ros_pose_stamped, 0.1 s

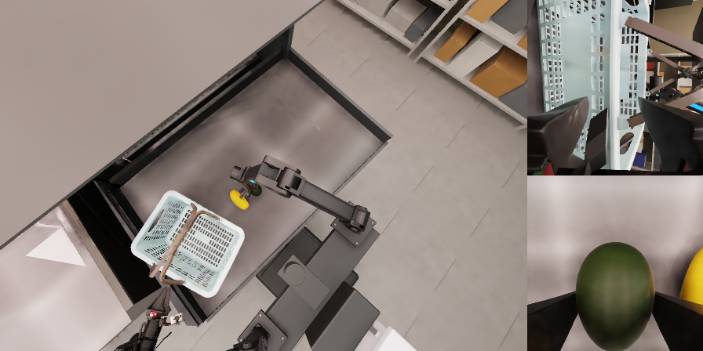R 389 -125 44, -3 1 -100, 0 100 1, 62. L 335 421 206, 51 -80 -33, 9 -33 94, 54. Camera 230 -29 1079, 16 -17 -97, -74 -68 0
right_pose: {position: {x: 0.3888, y: -0.1246, z: 0.0438}, orientation: {x: 0.002, y: -1.000, z: -0.006, w: 0.016}}
right_gripper: {position: 0.0620}
left_pose: {position: {x: 0.3351, y: 0.4205, z: 0.2061}, orientation: {x: 0.793, y: 0.189, z: 0.189, w: 0.547}}
left_gripper: {position: 0.0537}

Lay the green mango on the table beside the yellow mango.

right_pose: {position: {x: 0.3921, y: -0.1257, z: 0.0350}, orientation: {x: -0.001, y: -1.000, z: 0.000, w: 0.008}}
right_gripper: {position: 0.0466}
left_pose: {position: {x: 0.3353, y: 0.4206, z: 0.2063}, orientation: {x: 0.793, y: 0.189, z: 0.190, w: 0.547}}
left_gripper: {position: 0.0529}
